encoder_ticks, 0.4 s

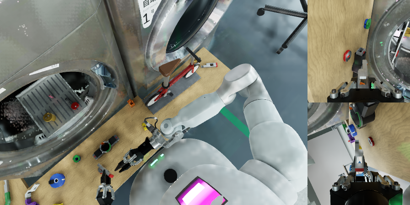R joints -17 49 -71 103 152 -16 -13, 276 153 318, 4 98 -18, -41 -15 -90, 37. L joints 91 -10 15 -115 -154 -6 41, 305 210 307, 80 -51 -30, 41 13 90, 24. Camera 203 13 1180, 23 -20 -95, -66 -75 0
1859,2602,1243,3218,3783,1869,1900,37,3083,1935,2224,743,300,1984,2520,24

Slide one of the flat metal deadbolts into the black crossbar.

1839,2610,1268,3217,3785,1871,1913,36,3124,1927,2178,744,308,1989,2511,7
